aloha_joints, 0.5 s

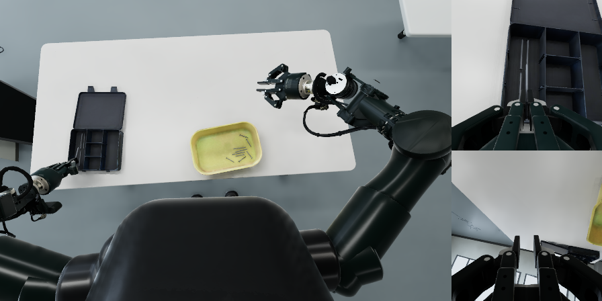R joints 80 -43 -25 69 64 14 -31, 459 -192 170, 35 63 -69, -94 24 -25, 20. L joints -63 63 51 -76 -121 -14 21, 284 489 49, 53 -14 -84, -4 -99 14, 5. Camera 135 -49 935, 16 -1 -99, -8 -100 0
[-1.091, 1.096, 0.894, -1.333, -2.119, -0.242, 0.360, 0.06, 1.403, -0.746, -0.429, 1.196, 1.124, 0.247, -0.549, 0.23]

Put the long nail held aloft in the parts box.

[-0.990, 1.012, 0.870, -1.249, -2.161, -0.283, 0.386, 0.23, 1.403, -0.746, -0.429, 1.196, 1.124, 0.247, -0.549, 0.22]
